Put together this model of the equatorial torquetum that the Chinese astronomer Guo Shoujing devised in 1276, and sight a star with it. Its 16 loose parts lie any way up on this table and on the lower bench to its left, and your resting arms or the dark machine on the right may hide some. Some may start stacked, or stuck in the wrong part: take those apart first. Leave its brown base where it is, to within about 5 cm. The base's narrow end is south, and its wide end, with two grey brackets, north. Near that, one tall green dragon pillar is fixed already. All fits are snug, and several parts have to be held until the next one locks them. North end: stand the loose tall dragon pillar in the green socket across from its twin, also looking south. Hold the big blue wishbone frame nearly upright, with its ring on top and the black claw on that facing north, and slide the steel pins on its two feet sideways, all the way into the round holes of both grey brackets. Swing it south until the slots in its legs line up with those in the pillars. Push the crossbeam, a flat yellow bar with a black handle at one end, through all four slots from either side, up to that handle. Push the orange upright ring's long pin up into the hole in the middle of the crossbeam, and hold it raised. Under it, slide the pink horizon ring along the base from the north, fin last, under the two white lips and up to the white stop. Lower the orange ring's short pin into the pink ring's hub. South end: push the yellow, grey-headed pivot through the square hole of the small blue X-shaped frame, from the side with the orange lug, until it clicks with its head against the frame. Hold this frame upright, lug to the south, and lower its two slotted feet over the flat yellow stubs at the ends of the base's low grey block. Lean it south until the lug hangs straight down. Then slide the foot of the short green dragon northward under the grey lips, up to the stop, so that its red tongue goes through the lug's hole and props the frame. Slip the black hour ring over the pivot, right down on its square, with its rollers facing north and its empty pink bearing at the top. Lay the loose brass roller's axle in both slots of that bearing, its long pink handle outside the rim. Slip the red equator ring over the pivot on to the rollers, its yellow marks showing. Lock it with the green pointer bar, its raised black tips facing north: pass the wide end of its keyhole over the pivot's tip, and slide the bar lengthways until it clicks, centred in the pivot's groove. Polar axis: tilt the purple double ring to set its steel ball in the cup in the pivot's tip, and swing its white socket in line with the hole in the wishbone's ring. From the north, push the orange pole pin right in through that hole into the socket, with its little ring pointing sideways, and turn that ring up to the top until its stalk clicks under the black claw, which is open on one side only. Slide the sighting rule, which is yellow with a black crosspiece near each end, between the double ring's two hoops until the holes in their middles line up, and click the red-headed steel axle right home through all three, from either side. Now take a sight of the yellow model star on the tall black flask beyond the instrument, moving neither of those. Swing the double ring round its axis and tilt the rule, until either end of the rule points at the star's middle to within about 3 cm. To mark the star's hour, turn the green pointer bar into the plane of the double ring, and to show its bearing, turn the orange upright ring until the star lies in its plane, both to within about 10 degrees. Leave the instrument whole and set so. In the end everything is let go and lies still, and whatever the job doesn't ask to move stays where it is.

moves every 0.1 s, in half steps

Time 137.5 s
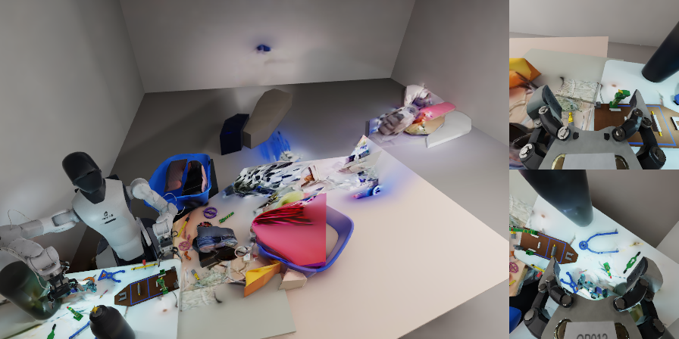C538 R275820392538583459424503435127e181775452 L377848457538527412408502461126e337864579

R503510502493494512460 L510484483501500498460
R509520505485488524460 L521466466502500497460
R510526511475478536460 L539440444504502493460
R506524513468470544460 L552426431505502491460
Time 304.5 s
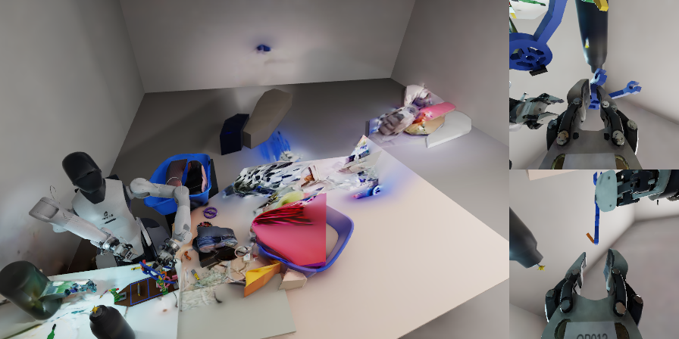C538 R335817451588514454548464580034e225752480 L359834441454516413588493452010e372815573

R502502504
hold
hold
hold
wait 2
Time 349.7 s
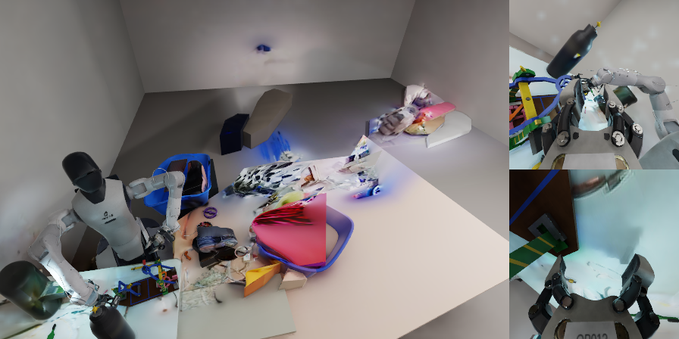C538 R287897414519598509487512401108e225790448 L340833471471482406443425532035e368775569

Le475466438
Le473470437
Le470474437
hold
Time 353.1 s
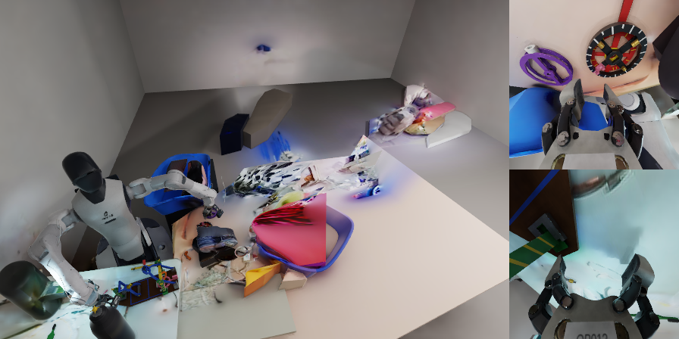C538 R287897414519598509487512401108e225790448 L401894591477597503467495406035e369776568

L529546506511502505500
L521534501508502502500
L510518499
L502508501
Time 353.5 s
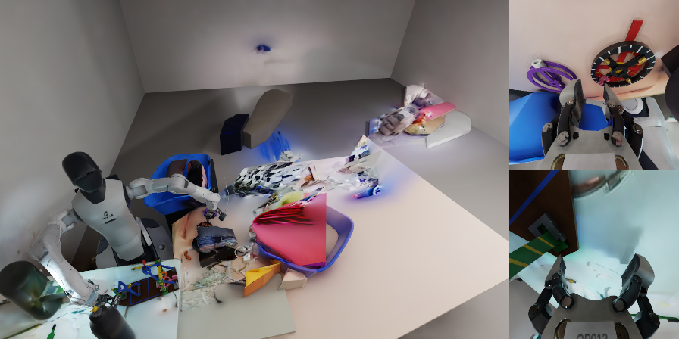C538 R287897414519598509487512401108e225790448 L405900591476597508466499406035e371784568

L498502503
hold
hold
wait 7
L495518501
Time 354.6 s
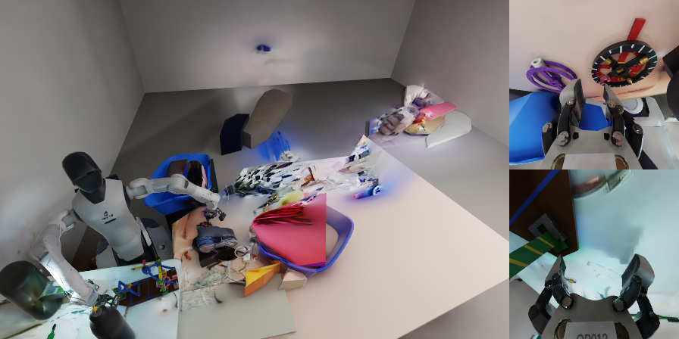C538 R287897414519598509487512401108e225790448 L404900591475597508466499406035e371785568

L489536503
L485542505
L488538504
L491534504
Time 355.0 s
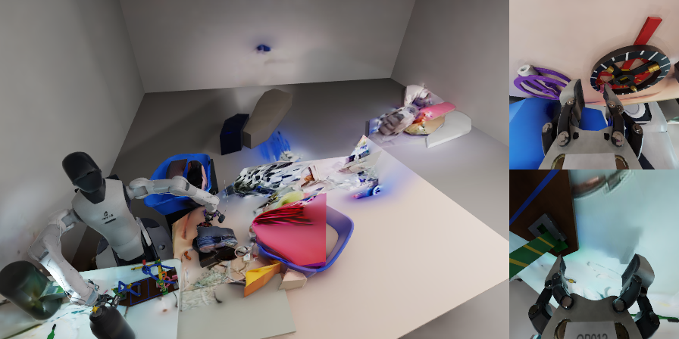C538 R287897414519598509487512401108e225790448 L402907592475597507467499406035e372789568

L493532503
L496522502
L499512502
L500504500498500499464
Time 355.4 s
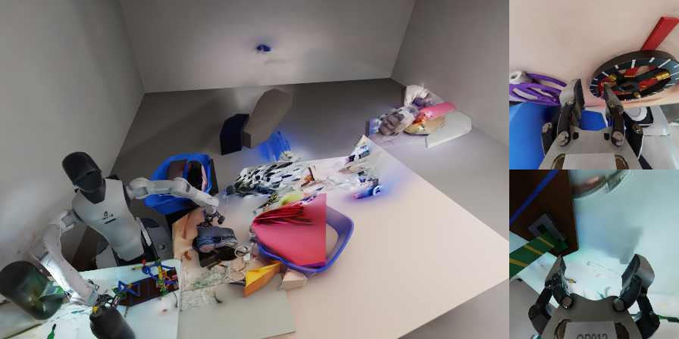C538 R287897414519598509487512401108e225790448 L401911593475597507467499406029e373792569

L500502500498500499464
L500500500500500500477
L502500501501500498488
L502500501501500498488
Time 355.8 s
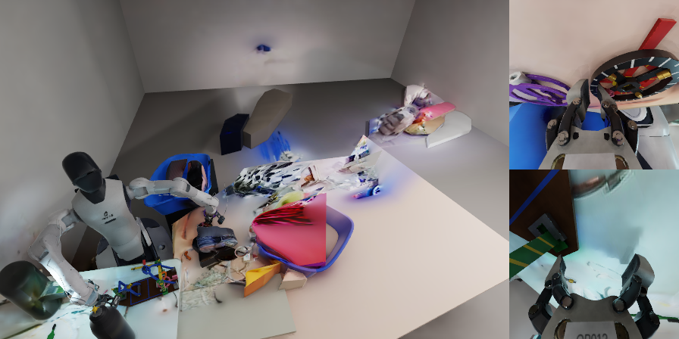C538 R287897414519598509487512401108e225790448 L401912593475597507467498406012e373792569

L500500500500500500488
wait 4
L500478500
L500456500
L503446499
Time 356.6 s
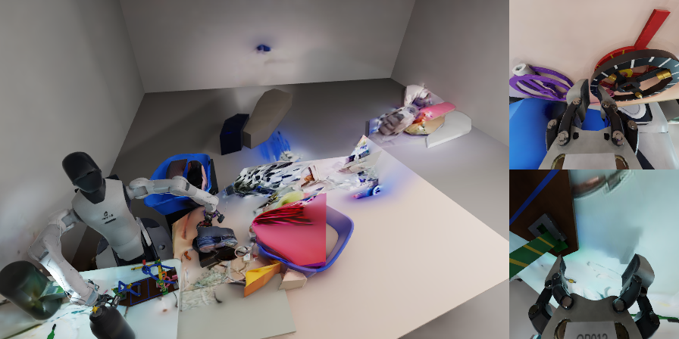C538 R287897414519598509487512401108e225790448 L401907593475597507467498406012e372788568

L504450498
L501470498
L501488498
hold
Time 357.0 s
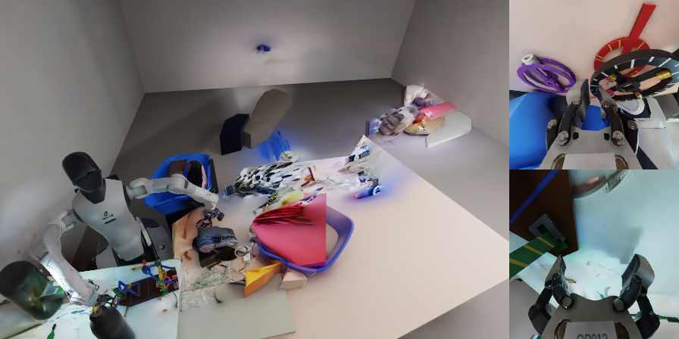C538 R287897414519598509487512401108e225789448 L401902593475597507467498406012e371784568

hold
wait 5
R500476484495490497460 L474502500505492503490
R501454468493480493460 L450504502510484506490
R519414472485464486460 L425492501516474512490
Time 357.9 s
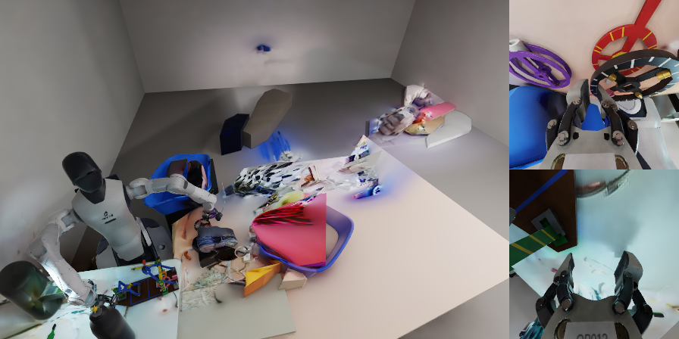C538 R288892411521598508499508400073e223786448 L394902593472595510475503403012e370782566

R537390485480450483460 L414478499521468515490
R555376513479440480469 L401464489524460519490
R562376529480438479482 L395458480522452521490
R560386555485436474495 L393456460519446523490
